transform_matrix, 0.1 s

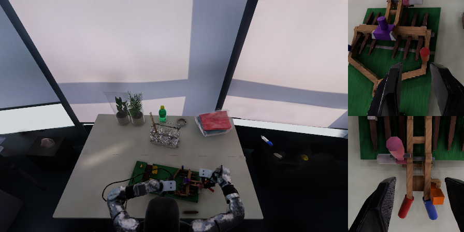R 288 -226 91, 5 40 -92, 99 -15 -1, 52. L 239 -43 109, 17 -72 -67, -98 -3 -21, 30. Camera -104 -17 1073, 69 -1 -73, 2 -100 3
right matrix: 0.144 0.988 0.052 0.288 0.904 -0.153 0.399 -0.226 0.403 -0.011 -0.915 0.091; gripper: 0.052
left matrix: -0.127 -0.978 0.168 0.239 -0.690 -0.035 -0.723 -0.043 0.713 -0.208 -0.670 0.109; gripper: 0.030

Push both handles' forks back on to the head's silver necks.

right matrix: 0.143 0.988 0.050 0.289 0.905 -0.151 0.397 -0.220 0.400 -0.011 -0.916 0.065; gripper: 0.053
left matrix: -0.127 -0.978 0.169 0.239 -0.688 -0.036 -0.724 -0.043 0.714 -0.208 -0.668 0.110; gripper: 0.031
